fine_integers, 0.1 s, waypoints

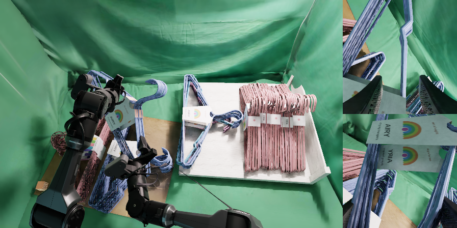R 316 197 223, 95 25 -19, 31 -81 49, 79. L 451 252 343, 71 12 -69, 64 -52 57, 39. Camera 2 3 910, 54 8 -84, 3 -100 -8
31581,19727,22305,21288,8781,18854,7943,45059,25200,34308,22860,13496,10664,3940

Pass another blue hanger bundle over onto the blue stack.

31569,19638,22369,21304,8716,18872,3862,46058,25227,32301,22876,13490,10664,3980
